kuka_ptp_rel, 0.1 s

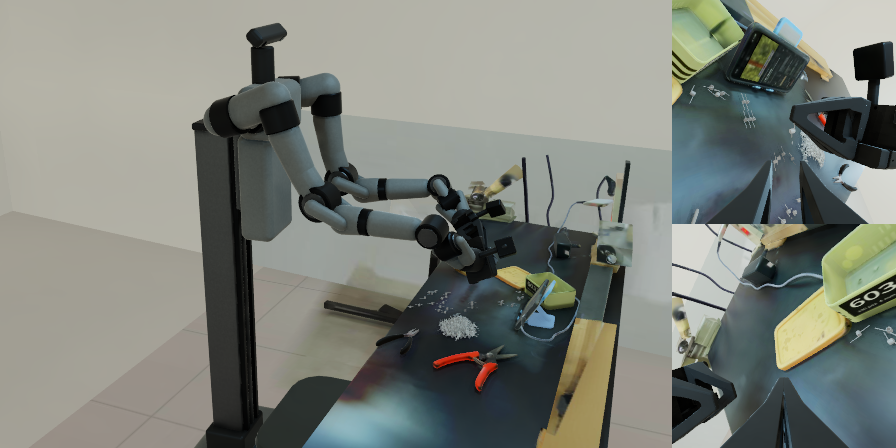R joints -18 -4 12 -73 6 57 -57, 652 -57 94, 43 84 -33, 40 -50 -77, 0. L joints -2 0 3 -94 32 56 -34, 614 19 101, 53 -81 -24, -38 -48 79, 17. Torso joints 708. Base. Camera 799 -1802 816, -28 90 -34, 95 30 0

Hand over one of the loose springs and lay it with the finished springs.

R: PTP_REL {A1 -0.51, A2 0.00, A3 0.18, A4 1.49, A5 0.07, A6 -1.18, A7 -1.11}
L: PTP_REL {A1 -0.34, A2 -0.37, A3 -0.13, A4 0.65, A5 -0.21, A6 -0.28, A7 0.06}
L: GRIP(17.9)
